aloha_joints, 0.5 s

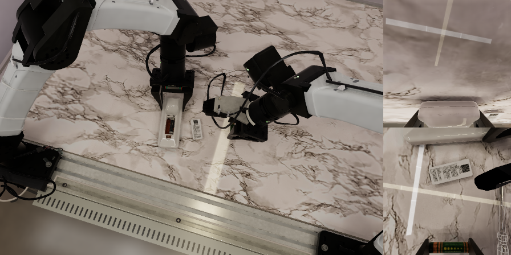R joints 51 107 65 -31 -21 -46, 203 -68 41, -10 43 -90, 99 16 -3, 41. L joints -44 135 102 -73 23 -54, 232 92 14, -44 -11 -89, 23 -97 0, 51. Camera -101 -39 701, 39 9 -92, 28 -96 2
[-0.769, 2.356, 1.776, -1.275, 0.397, -0.935, 0.54, 0.883, 1.875, 1.134, -0.544, -0.365, -0.803, 0.44]

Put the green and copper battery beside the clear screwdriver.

[-0.774, 2.365, 1.774, -1.269, 0.375, -0.928, 0.32, 0.856, 1.877, 1.038, -0.455, -0.376, -0.858, 0.39]
